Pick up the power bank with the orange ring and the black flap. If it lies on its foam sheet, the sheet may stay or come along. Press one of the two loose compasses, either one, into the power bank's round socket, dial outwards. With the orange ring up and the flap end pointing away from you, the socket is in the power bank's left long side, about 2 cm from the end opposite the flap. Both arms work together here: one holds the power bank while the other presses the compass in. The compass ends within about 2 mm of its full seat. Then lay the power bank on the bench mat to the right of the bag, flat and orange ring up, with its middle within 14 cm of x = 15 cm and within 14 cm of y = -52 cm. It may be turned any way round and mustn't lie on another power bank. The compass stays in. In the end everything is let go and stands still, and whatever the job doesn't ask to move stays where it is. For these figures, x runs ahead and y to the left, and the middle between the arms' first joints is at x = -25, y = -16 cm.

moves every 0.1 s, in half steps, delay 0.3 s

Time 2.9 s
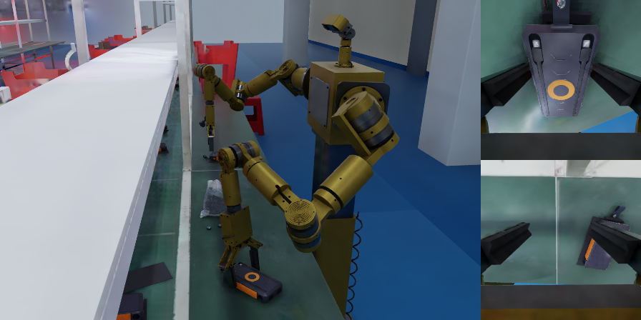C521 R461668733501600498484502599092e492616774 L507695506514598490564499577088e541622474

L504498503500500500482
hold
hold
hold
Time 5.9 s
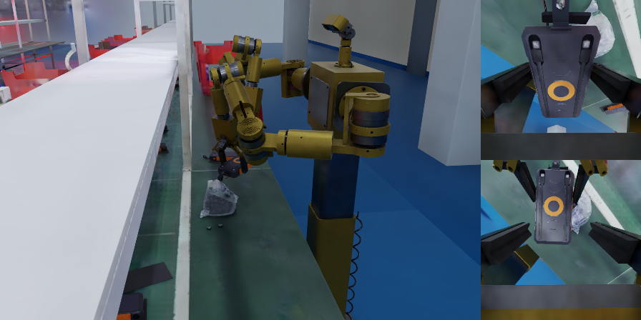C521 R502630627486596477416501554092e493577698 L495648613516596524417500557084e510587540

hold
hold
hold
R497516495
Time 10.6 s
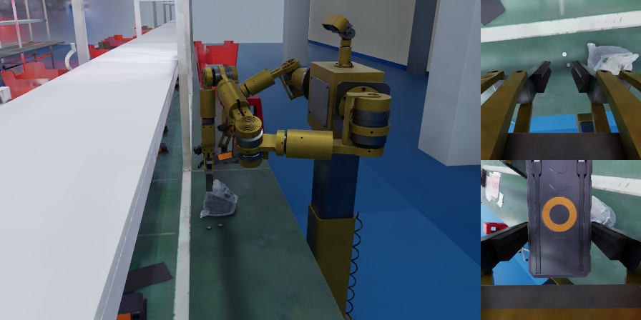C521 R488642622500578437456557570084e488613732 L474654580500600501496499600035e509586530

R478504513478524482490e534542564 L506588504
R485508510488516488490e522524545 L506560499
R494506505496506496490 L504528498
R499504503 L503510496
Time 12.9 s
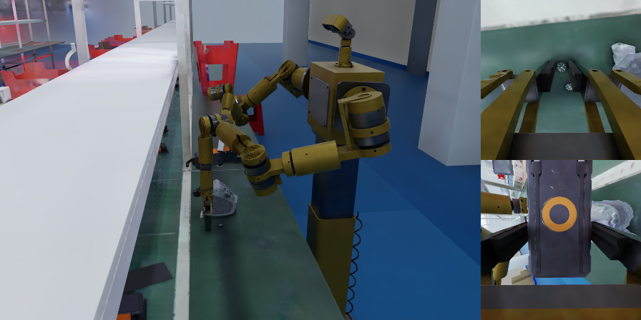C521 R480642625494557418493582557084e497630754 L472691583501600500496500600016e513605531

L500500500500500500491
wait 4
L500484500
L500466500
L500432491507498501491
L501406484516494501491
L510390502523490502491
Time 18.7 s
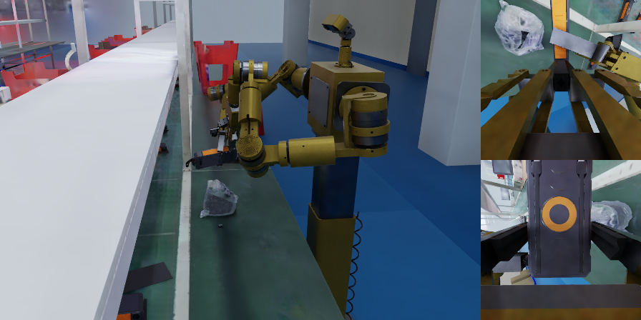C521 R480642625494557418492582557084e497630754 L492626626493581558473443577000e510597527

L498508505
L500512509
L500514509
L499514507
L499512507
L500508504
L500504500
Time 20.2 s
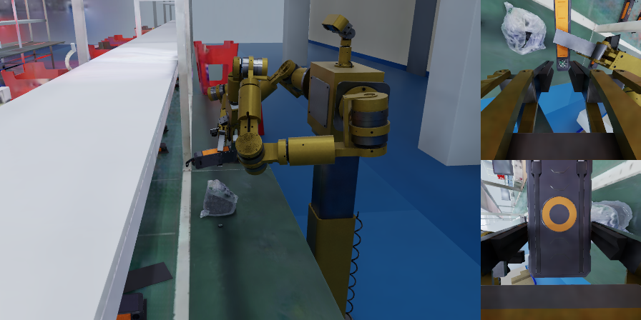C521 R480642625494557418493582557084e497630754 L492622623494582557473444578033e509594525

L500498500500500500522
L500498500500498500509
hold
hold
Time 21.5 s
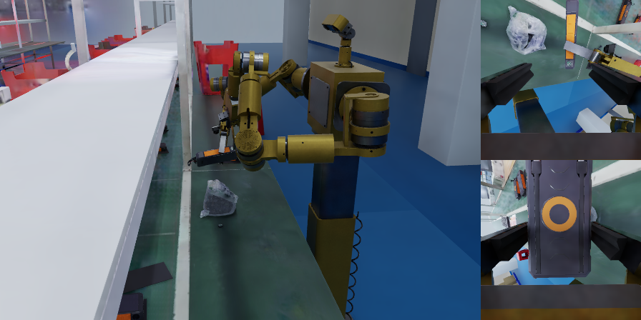C521 R479648642490572431490568573084e492622758 L492619621493582557472444578089e509592524

R482536622543504515490e473390549
R478542627544504516490
R480562617541504515490
R484580599537502515490e495464509
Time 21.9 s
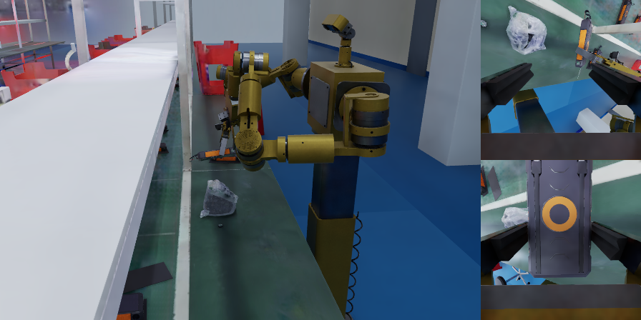C521 R477656668480588457486541590084e487609764 L492619621493582557472444578089e509592524

R492600578532502511490e502502495
R492610560529502508490
R503600534517500503490
R509582518509500500490
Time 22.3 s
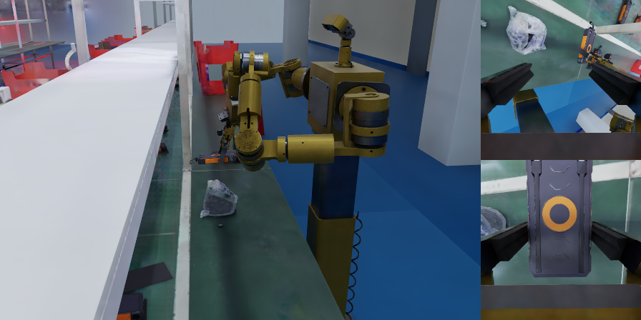C521 R473670691469594484487512598084e485597769 L492619621493582557472444578089e509592524

R504558509
R506544504
R504522503e497494499
R504508503e495486498
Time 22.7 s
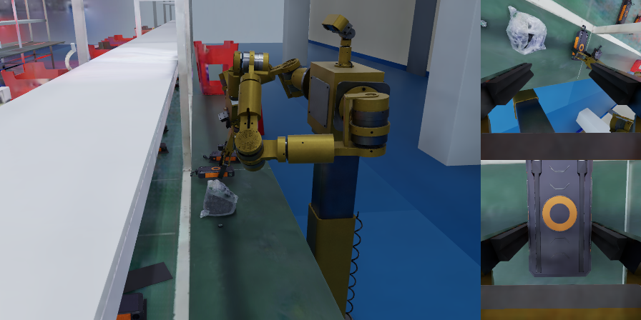C521 R473689697466594495487501599084e487604767 L492619621493582557472444578089e509592524

R496498502
hold
hold
hold
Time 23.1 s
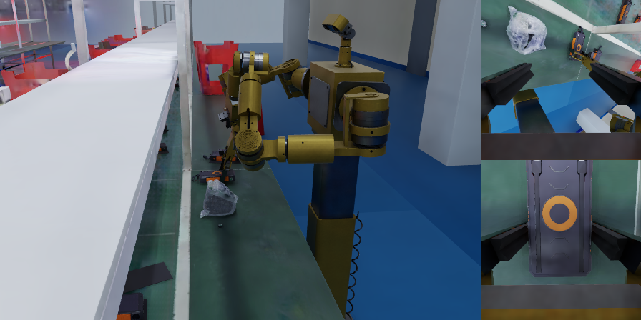C521 R473693698467594495487500599084e487605767 L492619621493582557472444578089e509592524

R500502500
R500504500
R500504500
R500506500
R500506500e494482496
R500506500e491478495
R496502500
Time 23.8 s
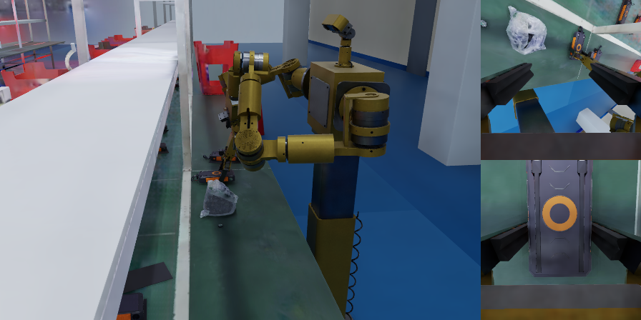C521 R473693698466594495487501599084e487604767 L492619621493582557472444578089e509592524

R497502499
R500504500
R500500500
R500500500
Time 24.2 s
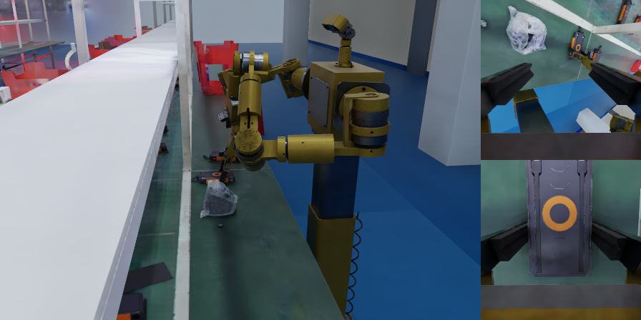C521 R473695698467594495487500599085e486602767 L492619621493582557472444578089e509592524

R500500500
R503498501
hold
R500500500500500500514
R500500500500500500508
R500500500500500500507
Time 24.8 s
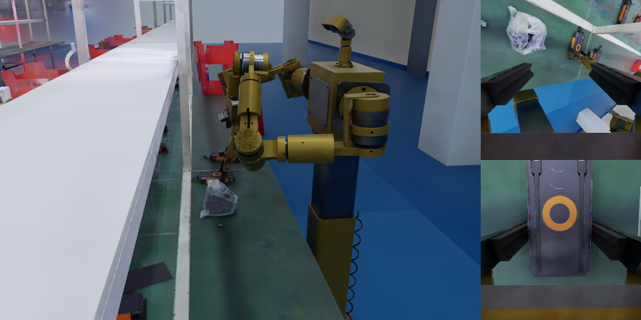C521 R473695698467594495487501599085e486602767 L492619621493582557472444578089e509592524

hold
hold
hold
hold
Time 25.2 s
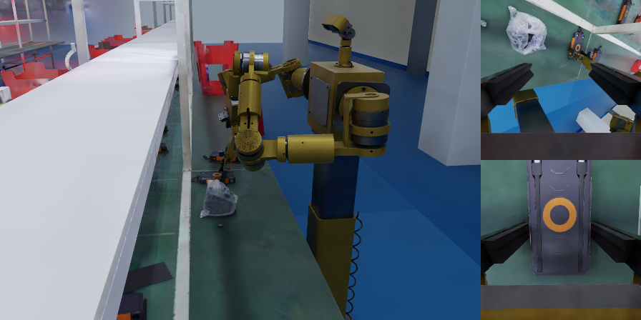C521 R473695698467594495487501599090e486602767 L492619621493582557472444578089e509592524

R500486500
R500472500
R497456499
R499448498
R506436499e485450492
R513428500e486442489
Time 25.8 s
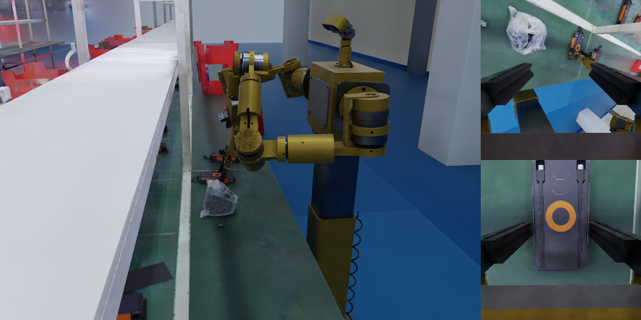C521 R474691697467594495487501599090e485600766 L492619621493582557472444578089e509592524

R509440500
R507456496
R505478497
R499492498e497486499
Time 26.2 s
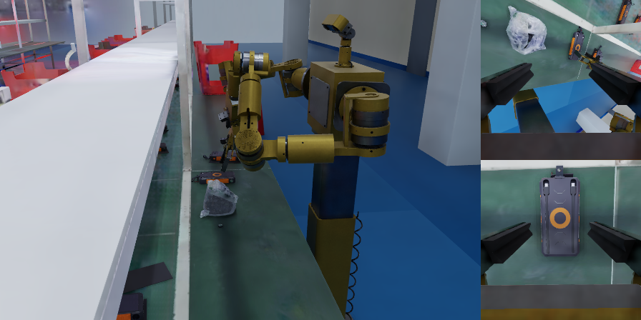C521 R476679698467594495488501599090e483592765 L492619621493582557472444578089e509592524

Re498490501
hold
hold
hold
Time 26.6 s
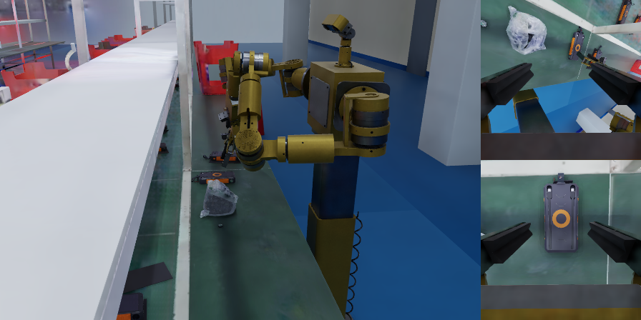C521 R477674698466594495487501599090e482588764 L492619621493582557472444578089e509592524

hold
hold
hold
hold
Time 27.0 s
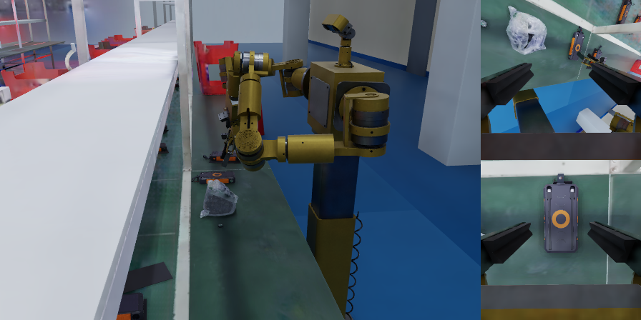C521 R476674698466594495487501599090e482588764 L492619621493582557472444578089e509592524

hold
hold
hold
hold
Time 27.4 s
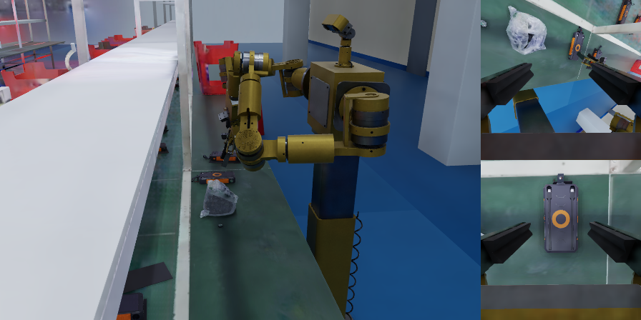C521 R476674698466594495487501599090e482588764 L492619621493582557472444578089e509592524

hold
hold
hold
hold
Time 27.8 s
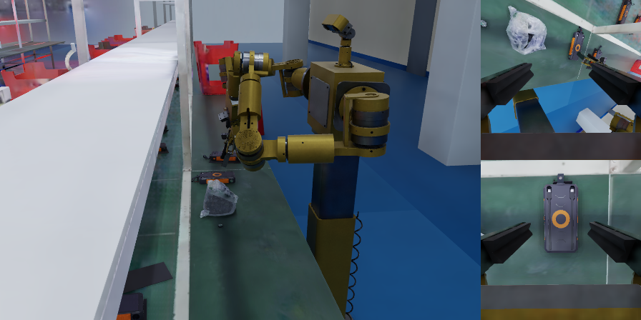C521 R476674698466594495487501599090e482588764 L492619621493582557472444578089e509592524

done
